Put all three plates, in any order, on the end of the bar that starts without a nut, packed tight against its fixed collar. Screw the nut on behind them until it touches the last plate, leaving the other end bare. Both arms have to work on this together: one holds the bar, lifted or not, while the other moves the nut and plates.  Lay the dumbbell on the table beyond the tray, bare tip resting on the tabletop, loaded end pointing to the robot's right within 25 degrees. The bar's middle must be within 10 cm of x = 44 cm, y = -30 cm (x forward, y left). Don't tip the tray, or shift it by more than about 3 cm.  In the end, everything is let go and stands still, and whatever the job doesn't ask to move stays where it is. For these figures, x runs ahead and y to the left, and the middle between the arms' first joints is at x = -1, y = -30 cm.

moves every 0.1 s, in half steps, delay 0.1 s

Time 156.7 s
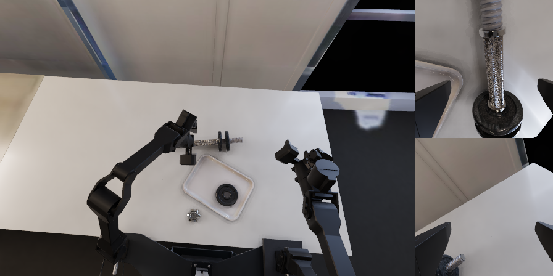C565 R581669325506541591585546474085 L494708339532591527507469595086

L601532344493578553500
L590528328496586557500
L570522327497586556500
L548512345499578552500
L528506379501564540500
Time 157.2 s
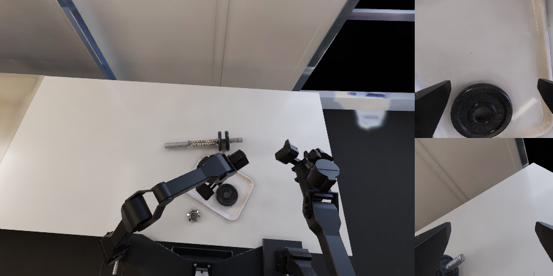C565 R581669325506541591585546474085 L516715300500599510575493565086

L512500426501540526500
L504500471500516510500
L499500496
hold
hold
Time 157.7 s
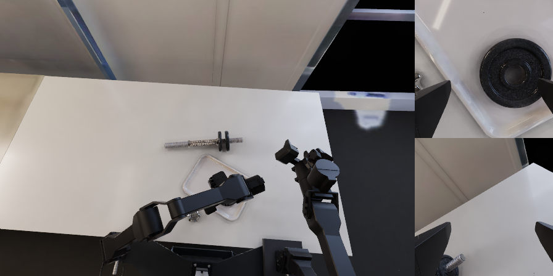C565 R581669325506541591585546474085 L518715288488598512589506545086

hold
hold
L502502499500500500468
L502506499500500500468
L500510500500500500483
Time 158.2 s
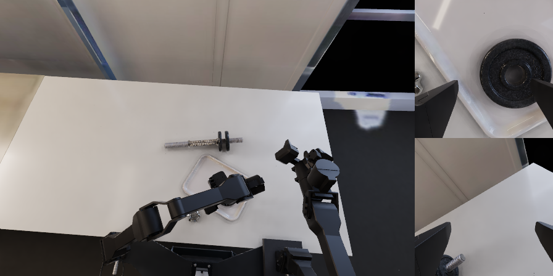C565 R581669325506541591585546474085 L518715288488599512589505545060

L500512500500500500505
L498512501
L499512498
L499508498
L498508501
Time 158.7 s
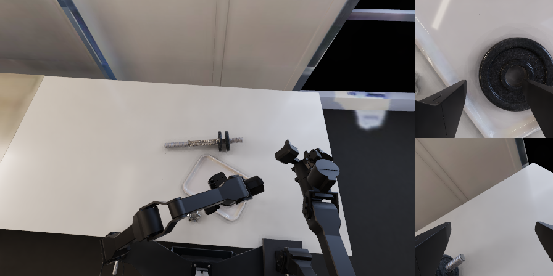C565 R581669325506541591585546474085 L518717288488599512589505545054

L500508500
L500510500
L500510500
L500512500
L500512500
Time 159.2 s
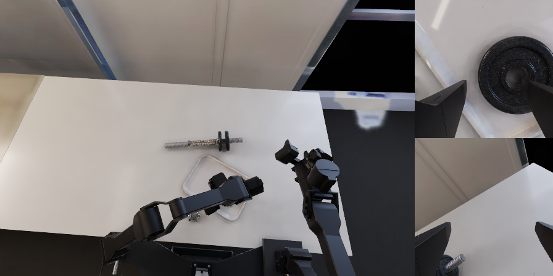C565 R581669325506541591585546474085 L518719288488599512589505545054

L500508500
L498510501
L498510501
L498512501
L497510499
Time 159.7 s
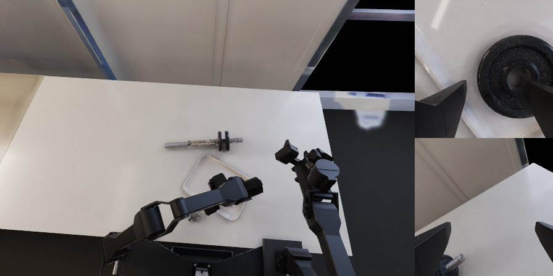C565 R581669325506541591585546474085 L518721288488599512589505545054

L498508501
L498510501
L497512502
L497510502
L498508501
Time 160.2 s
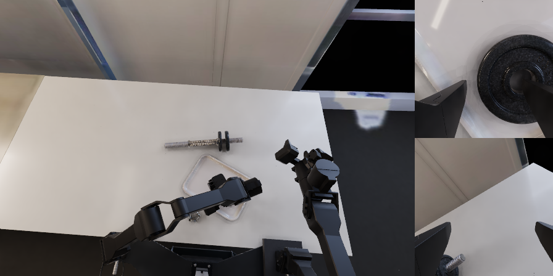C565 R581669325506541591585546474085 L518723288488599512589505546054

L498510501
L498512501
L498510501
L498510501
L497510502
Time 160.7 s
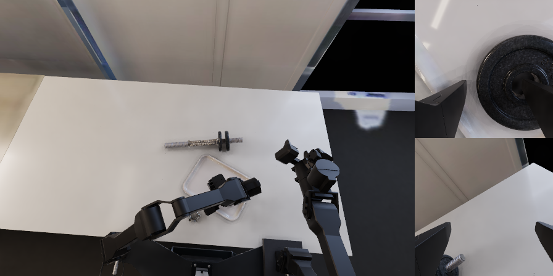C565 R581669325506541591585546474085 L518725288488599512589505546054

L497512502
L497512502
L500510500
L500500500
L500500500
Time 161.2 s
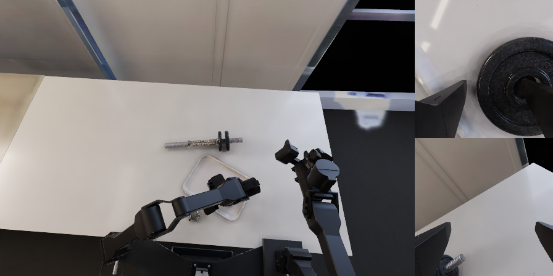C565 R581669325506541591585546474085 L518726288488599512589505546054

hold
hold
L500500500
hold
L500500500500500500460
L501500502502500499460
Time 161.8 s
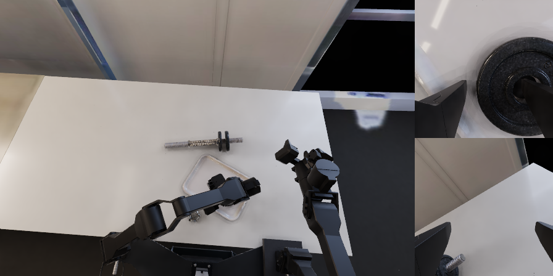C565 R581669325506541591585546474085 L518726289488599512589505546047

L497500499500500500461
L499500498500500500467
L499500498500500500467
L499500498500500500467
L498452501
L498404501
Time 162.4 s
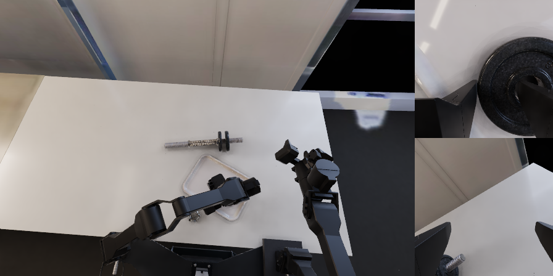C565 R581669325506541591585546474085 L518725289488599512589505546034

L503424501
L500464500
L503496501
hold
L503494501
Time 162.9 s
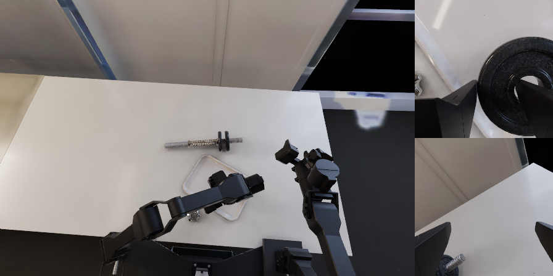C565 R581669325506541591585546474085 L518715288487599512589506546034

L501494502
L503496501
hold
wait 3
L501498502501500497490
L501494509500496493490
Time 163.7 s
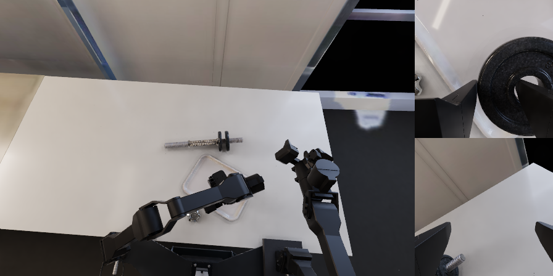C565 R581669325506541591585546474085 L518715289488599512589505546034

L504490519501492484490
L504482531503486473490
L500478539504482468490
L499470544505480462490
L498462550508480458490
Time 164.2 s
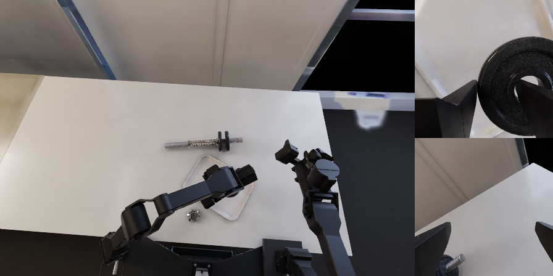C565 R581669325506541591585546474085 L519711295506599515583487554034

L492456552508480455490
L488450552511480453490
L483442553513480449490
L475442549513480452490
L470440545514482454490
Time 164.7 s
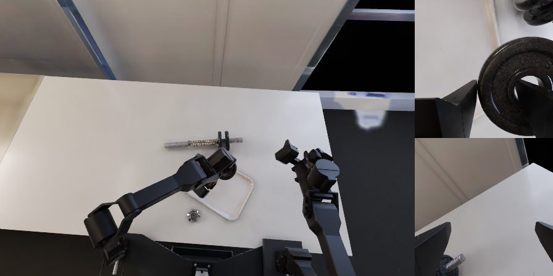C565 R581669325506541591585546474085 L516700308539588528560453565034

L469442536515486458490
L467448530515488463490
L468452524514490468490
L473460517511492473490
L478470510508494480490
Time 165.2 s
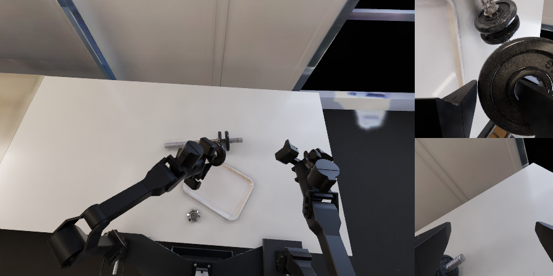C565 R581669325506541591585546474085 L508687317560567544533430563034

L487480506505496487490
L496492501
hold
hold
hold
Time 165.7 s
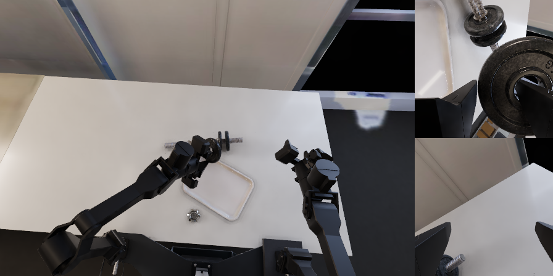C565 R581669325506541591585546474085 L506684318563561547525426562034

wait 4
R484500501499496503500
R445500502501484502500
R394500498501466502500
R353498488499452503500
R326498470499442503500
R316498450499438503500
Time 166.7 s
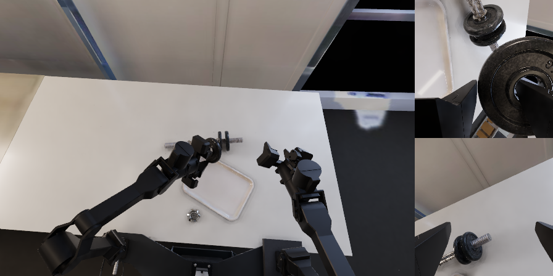C565 R558669323482541590588547496085 L506684318564561547525426562034

R325500434498440501500
R348498425498446501500
R384498432501458502500
R432498455501474502500
R475500481500488500500
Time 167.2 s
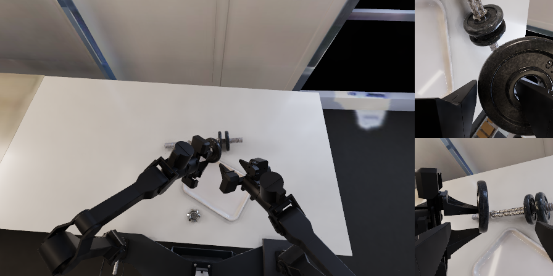C565 R521669308445541572581548534085 L506684318564561547525426562034

R495498496
hold
hold
hold
hold
R494504509499500503460
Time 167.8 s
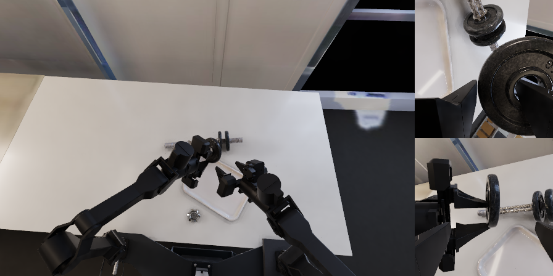C565 R519669307442541570579549537085 L506684318564561547525426562034

R489510520499500503460
R487514524499498503471
R489512522499498503493
R491510518499498503511
R491510516
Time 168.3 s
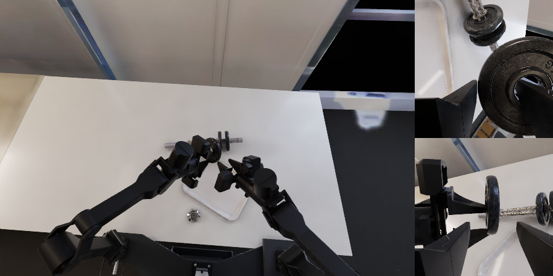C565 R517672311441540570578550537045 L506684318564561547525426562034

R492508513
R492504513
R491504511
R491504511
R492504510
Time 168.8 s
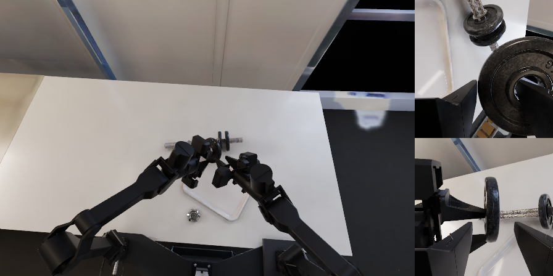C565 R515673314440540569578551538042 L506684318564561547525426562034

R492504510
R493504507
R493502507
R495502506
R495502506
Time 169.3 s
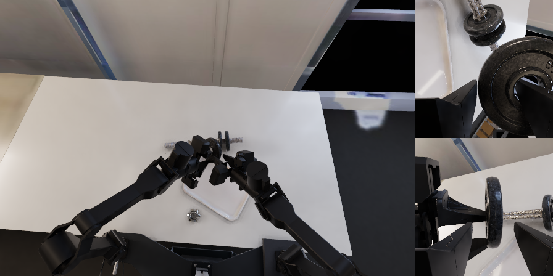C565 R513674316440540569577551538042 L506684318564561547525426562034

R495504506
R493502507
R493504507
R495502506
R495502506
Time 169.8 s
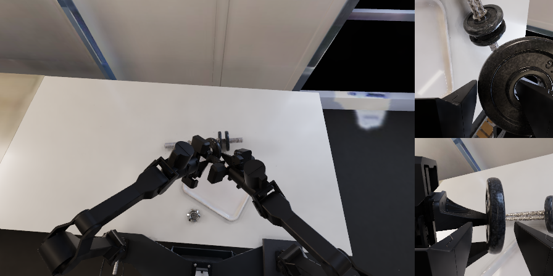C565 R511675318440540569577551538042 L506684318564561547525425562034

R495504506
R495504506
R496500505501500502460
R499498503501500502460
R500500500500500500472
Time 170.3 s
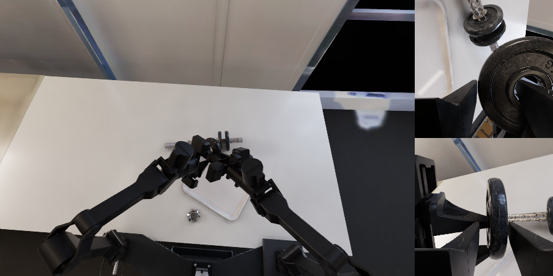C565 R510676319440539570577551538020 L506684318564561548525425562034

R500500500500500500489
R500500500500500500489
R499502498500500500489
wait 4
L501500502500500500514
L501500502500500500512
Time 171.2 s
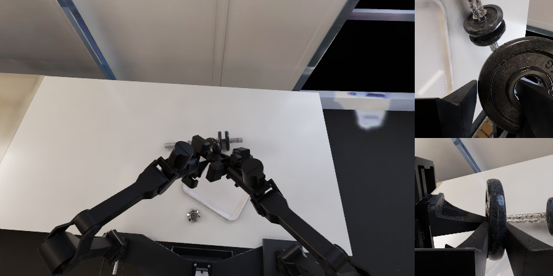C565 R510676319440539570577551538011 L506684318564561547525426562034

L500498500500500500511
R500496500
R498496501
hold
hold
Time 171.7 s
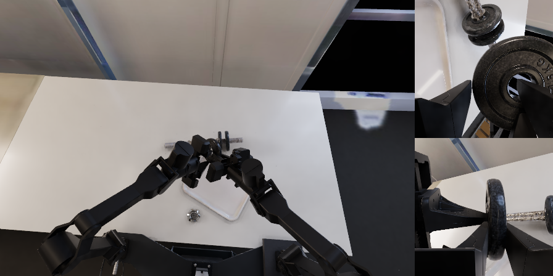C565 R510677319441540570578551537011 L506683318564560548525425562045

hold
L480484485
L459468470
L457466466500500500540
L463476472501500502540
L479490483499502503527
L493500493498502501506
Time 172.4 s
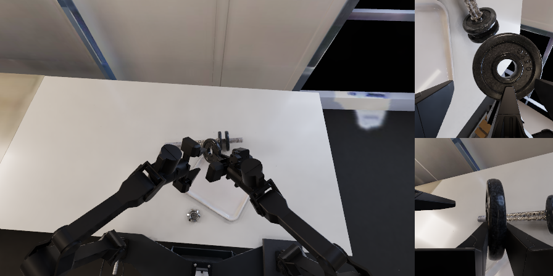C565 R510677319440540569578551537011 L498675312564559548525424560087

hold
hold
L499504498
L499506498
hold
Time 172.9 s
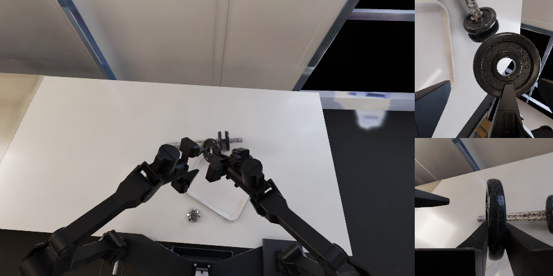C565 R510677319440540569578551537011 L498675312565559548525424561086

hold
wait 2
R504502502499500498490
R510504508497502495490
R517504515495504489490
R528510522491508484490
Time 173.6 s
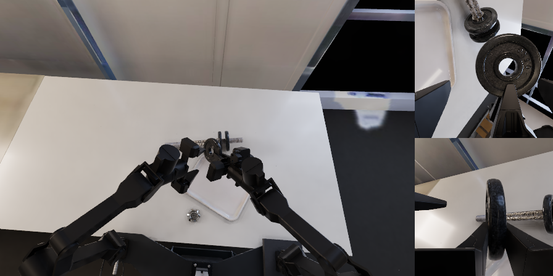C565 R512677320442543569580549535011 L498675312565560548525425561086

R538512527491510480490
R547514529486512476490
R554514526483512473490
R561514521482510471490
R569514518481510472490
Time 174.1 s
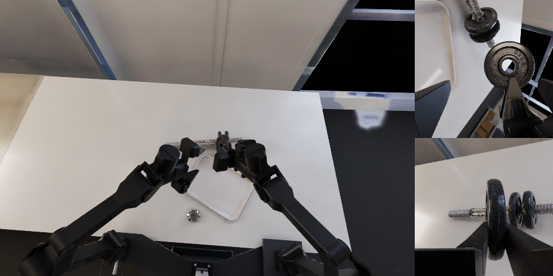C565 R522680325457560567590537524011 L498675312565560548525425561086

R570510513478510472490
R571508504476510473490
R571504497477508474490
R568502492478506476490
R561500489479506480490
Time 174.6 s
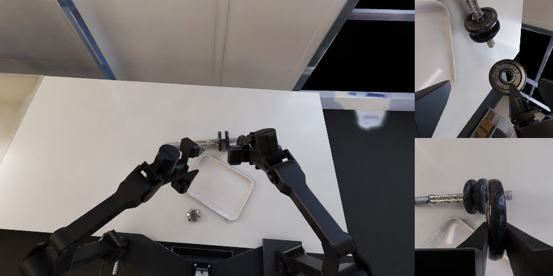C565 R540682326478580556598518512011 L498675312565560548525425561086

R554500487480504482490
R544498486483502485490
R534496489488502489490
R519500492494502495490
R508500497
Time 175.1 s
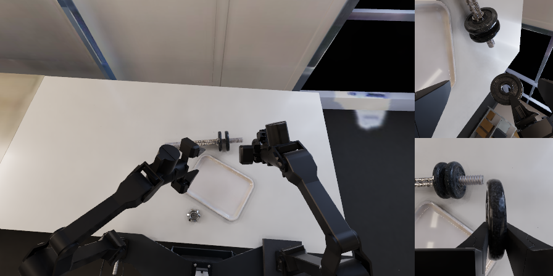C565 R551681323490589545599507508011 L498675312565560548525425561086

hold
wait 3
L498506511497496502500
L493524536486486505500
L486552568471474508500
L476576592459464511500
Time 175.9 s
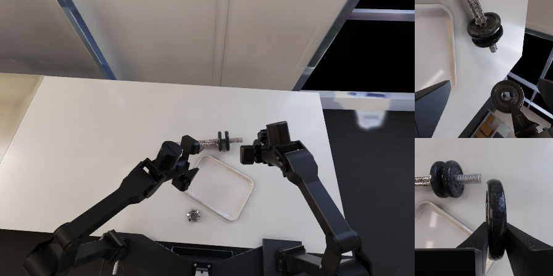C565 R552681323490589545599507507011 L497679316561564547523429567086

L463594601453458513500
L453602601455456512500
L448606590456458511500
L452586568467466508500
L468554542479478505500
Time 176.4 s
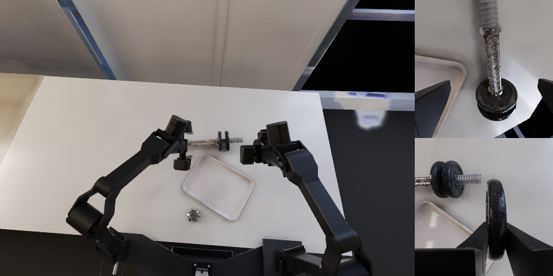C565 R552681323490589545599507507011 L487703338537585536500461592086

L487520516491490501500
hold
hold
hold
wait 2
L506510505500500500474
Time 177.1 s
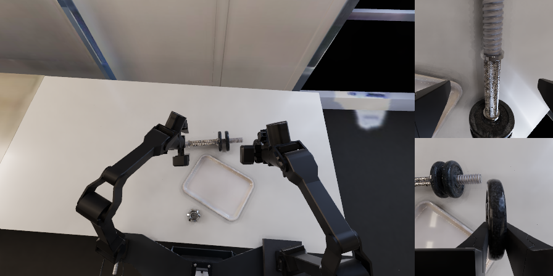C565 R552681323490589545599507507011 L484708341534588533494468594086

L511520509500500500474
L512524511500500500488
L514524510500500500509
L514524512
L512526511
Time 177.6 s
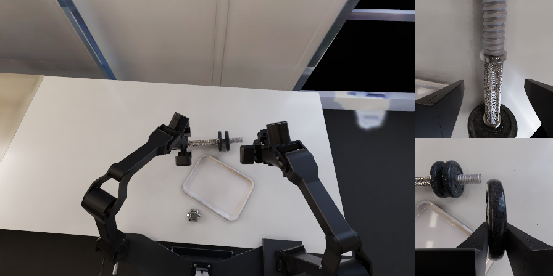C565 R552681323490589545599507507011 L486712343534588532494468594059

L511524509
L510518508
L507516507500500500487
L507516507500502500487
L506516505
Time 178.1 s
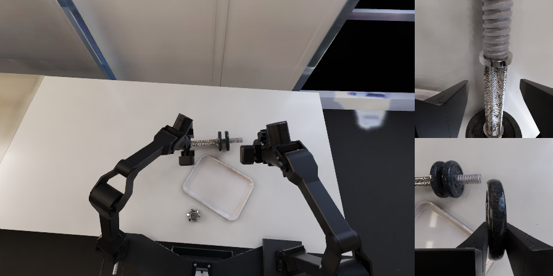C565 R552681323490589545599507507011 L489717345534588533494468594046

L506514505500500500505
L506514505
L506512505
L505510504
L502510503
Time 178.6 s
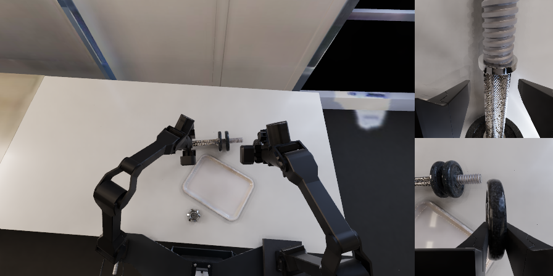C565 R552681323490589545599507507011 L490721347534588532494468594047

L503508505
L503508505
L504510502
L504510502
L502510503
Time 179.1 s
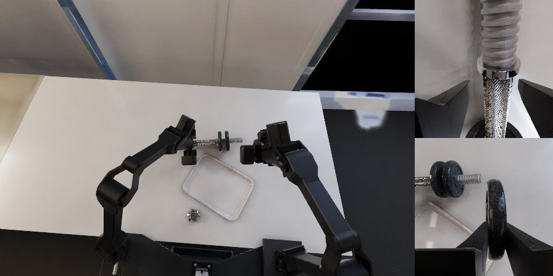C565 R552681323490589545599507507011 L491723348534588532494468594047

L502508503
L503508505
L505508504
L504510502
L501508502
